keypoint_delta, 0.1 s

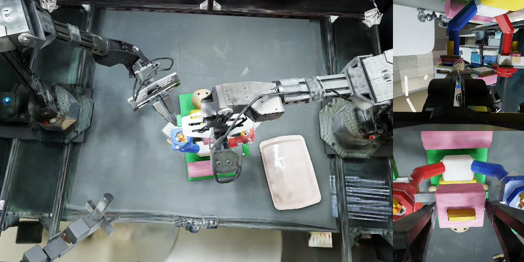R 52 693 190, -1 100 -4, -99 -2 -11, 53. L -54 744 241, 53 8 -84, 84 0 54, 0. Camera 909, 1 96 28, 100 -1 0

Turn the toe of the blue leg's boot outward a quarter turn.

R500500500460499495540501504 L467500475526500521530500517
